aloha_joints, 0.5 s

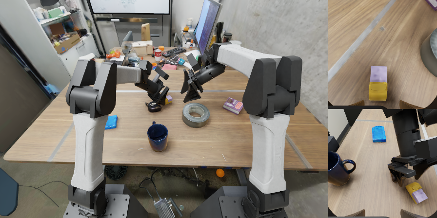R joints 10 127 116 -75 -56 -83, 411 -58 132, -11 82 -56, 99 11 -3, 63. L joints -14 127 95 -26 32 35, 482 60 36, 31 -63 -71, -86 -50 6, 62. Camera -61 26 545, 69 2 -73, 2 -100 -1
[-0.241, 2.218, 1.666, -0.450, 0.557, 0.606, 0.84, 0.178, 2.217, 2.019, -1.308, -0.974, -1.457, 0.85]

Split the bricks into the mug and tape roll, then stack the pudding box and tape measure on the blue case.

[-0.267, 2.271, 1.720, -0.393, 0.524, 0.565, 0.84, 0.178, 2.217, 2.017, -1.309, -0.974, -1.457, 0.85]
